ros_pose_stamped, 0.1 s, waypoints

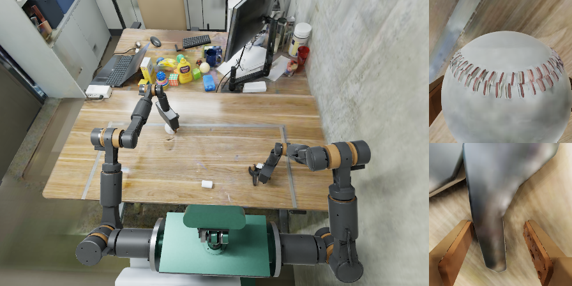R 367 -241 15, 0 0 -100, 86 -50 0, 35. L 616 267 79, 0 0 -100, -77 -64 1, 72. Camera -95 -14 1099, 51 3 -86, 4 -100 -2
right_pose: {position: {x: 0.3667, y: -0.2414, z: 0.0149}, orientation: {x: 0.867, y: 0.498, z: -0.001, w: 0.001}}
right_gripper: {position: 0.0353}
left_pose: {position: {x: 0.6159, y: 0.2666, z: 0.0787}, orientation: {x: 0.905, y: -0.425, z: -0.001, w: 0.003}}
left_gripper: {position: 0.0720}

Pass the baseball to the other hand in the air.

right_pose: {position: {x: 0.3672, y: -0.2419, z: 0.0150}, orientation: {x: 0.868, y: 0.496, z: -0.002, w: 0.001}}
right_gripper: {position: 0.0435}
left_pose: {position: {x: 0.6159, y: 0.2666, z: 0.0790}, orientation: {x: 0.906, y: -0.424, z: 0.005, w: -0.003}}
left_gripper: {position: 0.0643}
